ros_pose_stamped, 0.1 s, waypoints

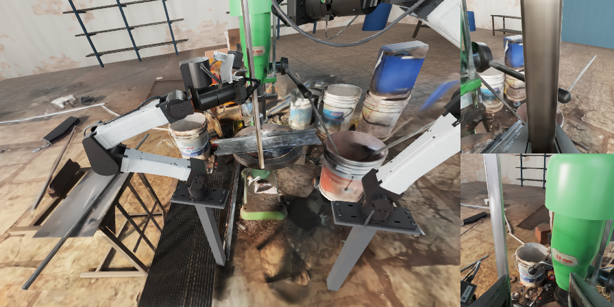R 137 6 548, 72 69 -4, 69 -72 5, 43. L 163 82 371, 72 -70 -1, -69 -72 9, 13. Camera -418 -6 569, 75 25 -62, 23 -97 -12
right_pose: {position: {x: 0.1371, y: 0.0059, z: 0.5477}, orientation: {x: -0.662, y: -0.287, z: -0.649, w: 0.241}}
right_gripper: {position: 0.0425}
left_pose: {position: {x: 0.1635, y: 0.0823, z: 0.3712}, orientation: {x: 0.669, y: -0.236, z: 0.640, w: 0.294}}
left_gripper: {position: 0.0129}

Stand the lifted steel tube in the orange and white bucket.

right_pose: {position: {x: 0.1278, y: 0.0161, z: 0.5599}, orientation: {x: -0.661, y: -0.272, z: -0.652, w: 0.253}}
right_gripper: {position: 0.0440}
left_pose: {position: {x: 0.1627, y: 0.0681, z: 0.3496}, orientation: {x: 0.672, y: -0.238, z: 0.648, w: 0.267}}
left_gripper: {position: 0.0000}
